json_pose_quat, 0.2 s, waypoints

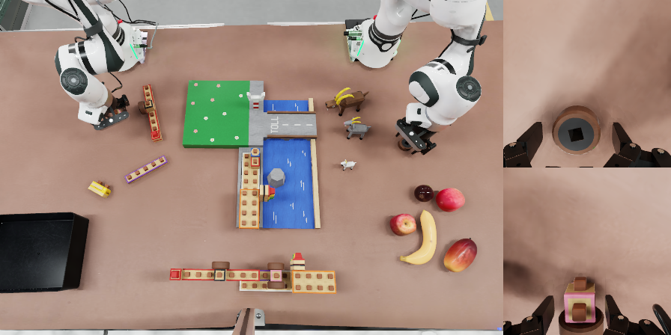R 263 -504 28, -26 -13 -96, 47 -88 -1, 60. L 402 593 13, 0 1 -100, -85 -53 -1, 80. Camera 855 34 1047, -33 -1 -94, 0 100 -2
{"right": {"position": [0.263, -0.504, 0.028], "rotation": [0.033, 0.959, 0.242, -0.145], "gripper": 0.060}, "left": {"position": [0.402, 0.593, 0.013], "rotation": [0.006, -0.875, 0.484, 0.003], "gripper": 0.080}}

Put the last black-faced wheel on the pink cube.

{"right": {"position": [0.266, -0.504, 0.031], "rotation": [0.034, 0.959, 0.243, -0.144]}, "left": {"position": [0.402, 0.592, 0.015], "rotation": [0.004, -0.875, 0.484, -0.002], "gripper": 0.079}}
